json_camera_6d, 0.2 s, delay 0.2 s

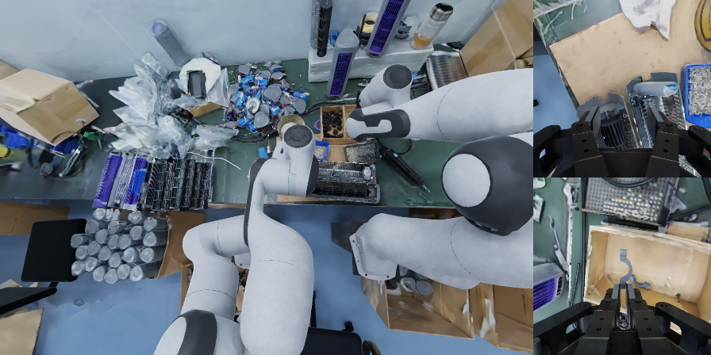R 385 -278 842, 14 -5 99, 16 99 2, 6. L 139 -21 793, 19 24 95, 38 -91 15, 47. Camera 939, -17 -23 -96
{"right": {"position": [0.385, -0.278, 0.842], "rotation": [0.977, -0.155, -0.144, 0.160, 0.987, 0.024], "gripper": 0.006}, "left": {"position": [0.139, -0.021, 0.793], "rotation": [-0.903, -0.334, 0.269, 0.383, -0.911, 0.155], "gripper": 0.047}}

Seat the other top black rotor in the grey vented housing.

{"right": {"position": [0.385, -0.278, 0.842], "rotation": [0.977, -0.155, -0.144, 0.160, 0.987, 0.022], "gripper": 0.000}, "left": {"position": [0.074, -0.046, 0.796], "rotation": [-0.847, -0.464, 0.261, 0.505, -0.855, 0.117], "gripper": 0.047}}
